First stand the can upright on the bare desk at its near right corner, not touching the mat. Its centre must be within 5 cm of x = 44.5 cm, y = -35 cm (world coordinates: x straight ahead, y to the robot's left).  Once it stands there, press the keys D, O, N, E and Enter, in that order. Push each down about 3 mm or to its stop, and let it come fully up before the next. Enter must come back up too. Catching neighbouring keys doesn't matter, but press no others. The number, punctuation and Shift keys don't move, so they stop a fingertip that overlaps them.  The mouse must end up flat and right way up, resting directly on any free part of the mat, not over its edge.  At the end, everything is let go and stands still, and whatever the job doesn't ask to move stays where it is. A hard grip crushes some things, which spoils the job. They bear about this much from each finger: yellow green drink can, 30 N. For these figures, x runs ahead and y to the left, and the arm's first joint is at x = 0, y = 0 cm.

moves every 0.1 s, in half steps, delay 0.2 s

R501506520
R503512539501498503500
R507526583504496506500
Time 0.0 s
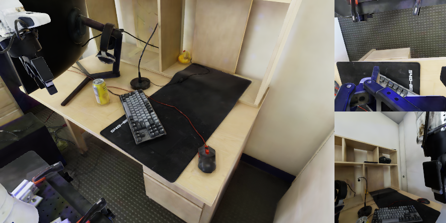C540 R415584371518598487428522565089e370494268

R508536620506496508500
R512544651504496512500
R514550669502496513500
R518554681501496515500
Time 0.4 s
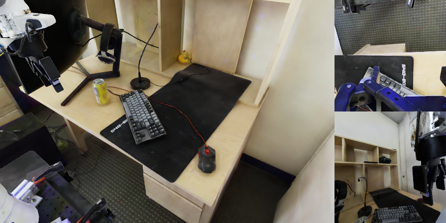C540 R416588383517598492425518563089e374489277

R519556685501496515500
R520558688503498516500
R520558690504498514500
R518556681504498514500
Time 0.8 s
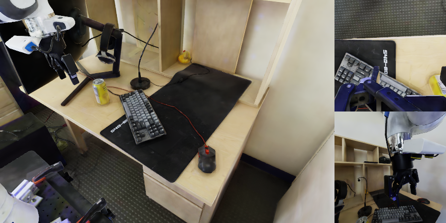C540 R417595406511599495421511561089e387484300

R517554674504498514500
R515546656504498512500
R514540641503498510500
R513532619504500508500
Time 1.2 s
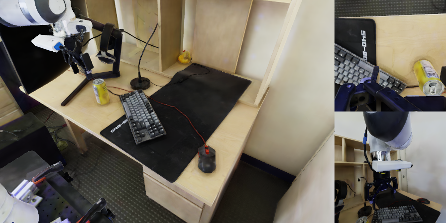C540 R419603429505600498419505559089e401486322

R511526601504500508500
R508518579
R507512564
R504504544
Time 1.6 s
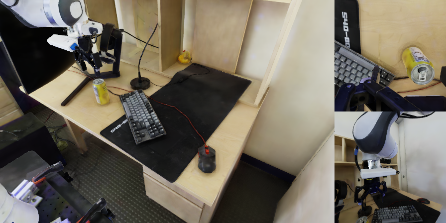C540 R420608443500600499418501558089e409491334

R503500529
R502496518
R504494512
R503494510
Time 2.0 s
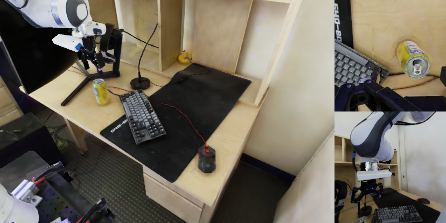C540 R420609447499600500418499557089e412493338

R504494508
R502496505
R503498503
R503498503
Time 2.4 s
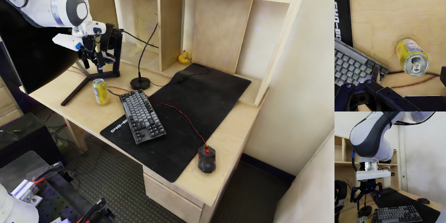C540 R420609448499600501418499558089e412493338

hold
hold
hold
hold
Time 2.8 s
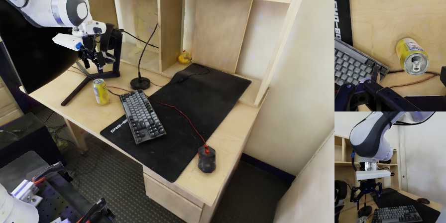C540 R421609448500600501418499558089e412494338

hold
hold
hold
hold
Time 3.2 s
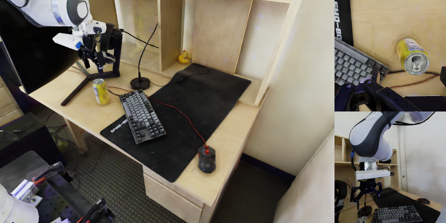C540 R421609448500600500419500558089e412494339

hold
hold
R495518513
R492534529
R484570550
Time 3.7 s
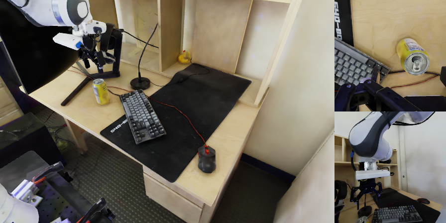C540 R421609448500600499419500558089e413495340

R481600565
R487618559
R493624549
R501608534
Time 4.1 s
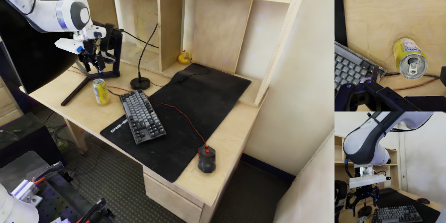C540 R418619453501600497418502558089e415500347

R504588525
R503558520506500500500
R502538518506500500500
R501518515506500500476
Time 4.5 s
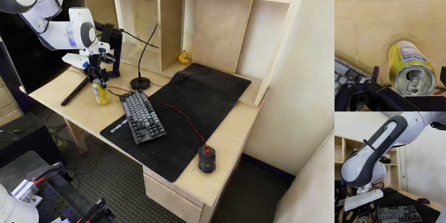C540 R418635456500600496419502558089e418507355

R501506515507500498476
R502500513507500498480
R502500513507500498490
R502502511506500500500
